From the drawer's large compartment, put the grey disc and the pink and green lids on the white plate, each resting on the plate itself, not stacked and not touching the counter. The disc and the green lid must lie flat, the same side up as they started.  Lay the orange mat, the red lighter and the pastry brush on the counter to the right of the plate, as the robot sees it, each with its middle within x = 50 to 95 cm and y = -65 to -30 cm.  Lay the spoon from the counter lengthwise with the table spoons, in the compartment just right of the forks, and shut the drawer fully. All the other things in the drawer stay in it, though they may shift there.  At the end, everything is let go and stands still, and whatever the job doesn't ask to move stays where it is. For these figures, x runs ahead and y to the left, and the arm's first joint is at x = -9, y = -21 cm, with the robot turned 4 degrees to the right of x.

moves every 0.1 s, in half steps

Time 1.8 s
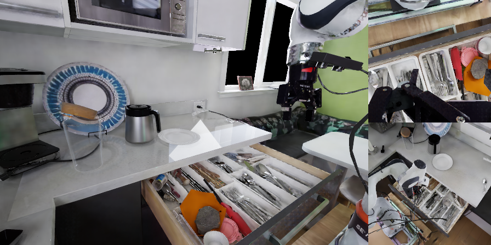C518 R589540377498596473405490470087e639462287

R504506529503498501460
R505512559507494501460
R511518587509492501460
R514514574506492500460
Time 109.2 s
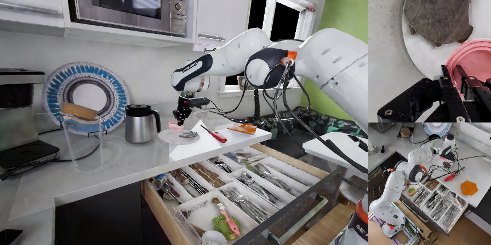C518 R499584492486598514431500428015e568497381

R455532511501502508490
R456524503500500511490
R459520500500500511490
R463518500500500511490
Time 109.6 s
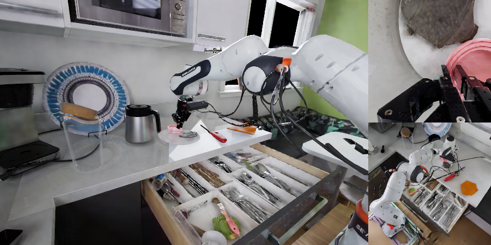C518 R498588493486598513430500428015e568501383

R463518500502500510490
R463518500502500510490
R461520501504500509490
R462518503504500509490
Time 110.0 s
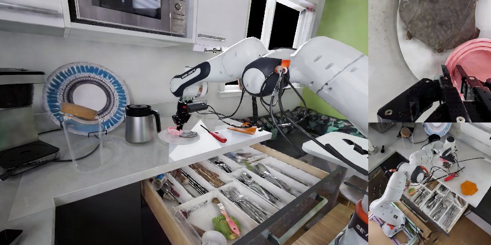C518 R498590493486598512430499428015e567502383

R462512503504500509490
R463508505504500509490
R463504505505500511490
R463502505505500511490
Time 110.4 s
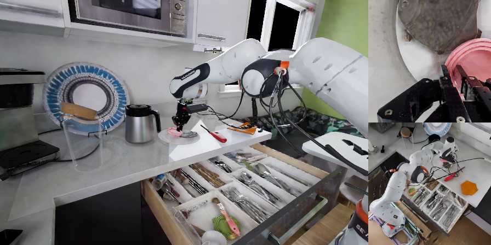C518 R498591493487598512430499428015e567503383

R462502503505500511490
R462502503505500511490
R462502503504500509490
R462502503504500509490
R464502502504500509490
R464502502504500509490
R464502502504500509490
R464502502504500509490
R464502502504500509490
R464502502504500509490
R464502502504500509490
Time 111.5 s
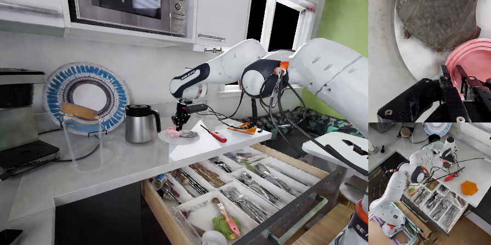C518 R496591493485598513430499428015e567504384

R470502502504500509490
R478504500502500506490
R489502500
R494500500
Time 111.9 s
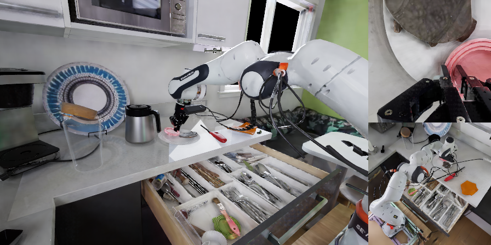C518 R494592493483598513430497428015e567504384

R496498500
R496498500
hold
hold
R497500499501500502514
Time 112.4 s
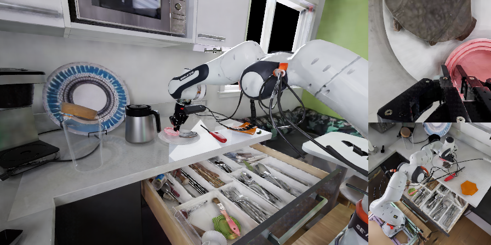C518 R493592493482597514430497428015e567505384

R497500499500500500512
R497500499500500500512
hold
hold
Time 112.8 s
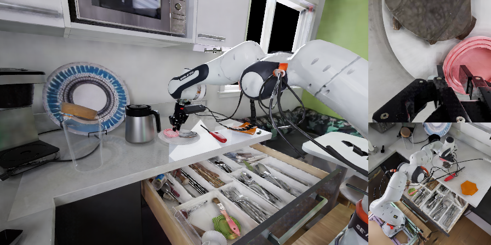C518 R493591493482597514430497428027e567505384

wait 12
R505468496
R506434493
R520428465499502498507
R534432438497506497507
